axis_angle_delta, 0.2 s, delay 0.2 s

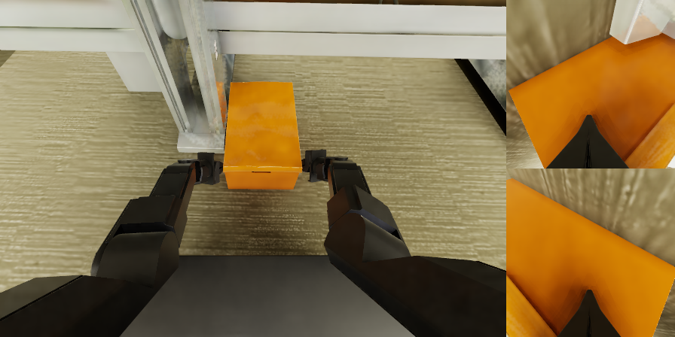R 632 -139 101, 54 52 -66, -77 0 -64, 0. L 624 127 97, 53 -54 -65, 78 1 63, 0. Base. Camera 220 25 777, 50 0 -87, 0 -100 0

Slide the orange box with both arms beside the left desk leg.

right position: -0.2 3.5 -0.2; rotation: 0.62 0.26 0.74 3.1
left position: 0.5 -1.5 0.2; rotation: -0.69 0.07 -0.72 2.1
base: 0.0 0.0 0.0
